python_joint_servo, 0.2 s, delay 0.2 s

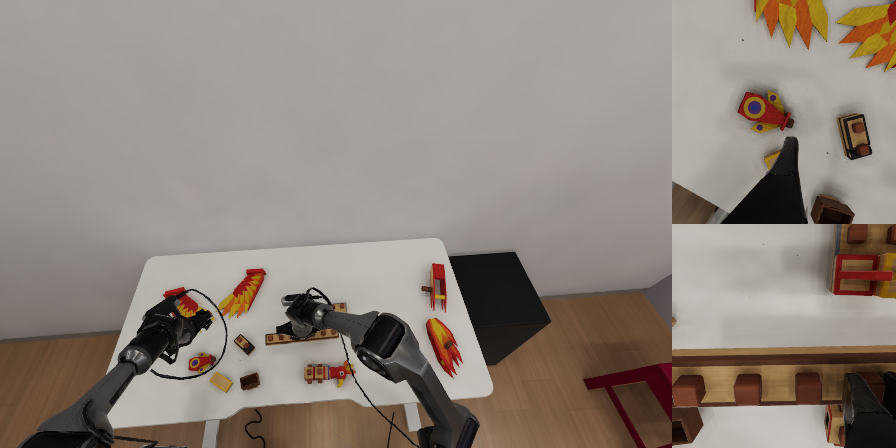R joints 48 127 -87 -4 46 47, 299 28 115, 8 8 -99, 6 -100 -7, 13. L joints -5 78 -42 15 37 -51, 288 314 225, 34 10 -94, 55 -83 11, 72. Camera -61 -56 1073, 63 -4 -77, -8 -100 -1
right.servo_j([0.846, 2.211, -1.521, -0.067, 0.803, 0.825])
right.gripper.move(0.013)
left.servo_j([-0.090, 1.365, -0.737, 0.257, 0.652, -0.895])
left.gripper.move(0.072)

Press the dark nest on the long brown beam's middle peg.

right.servo_j([0.759, 2.144, -1.591, -0.054, 0.886, 0.735])
right.gripper.move(0.000)
left.servo_j([-0.171, 1.370, -0.678, 0.061, 0.540, -0.717])
